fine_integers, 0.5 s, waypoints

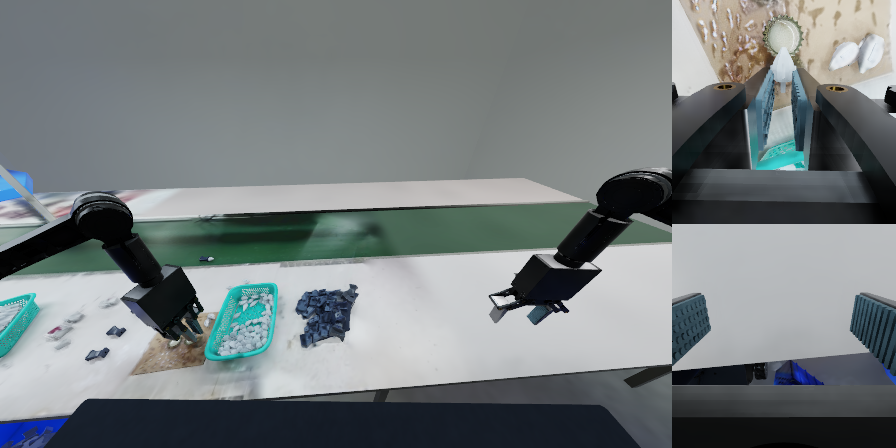R 377 -441 92, 2 1 -100, -4 -100 -1, 84. L 358 383 52, 0 1 -100, 98 -19 0, 12. Base. Camera 100 0 559, 84 1 -54, 1 -100 -1
37679,-44090,9226,-31330,576,-251,8440,35794,38290,5176,-24194,-19979,-145,1154,0,0,0

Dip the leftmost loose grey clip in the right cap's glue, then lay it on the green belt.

37670,-44137,9220,-31323,584,-250,8440,36231,40024,3618,-24193,-19949,-97,850,-9,-1,-11
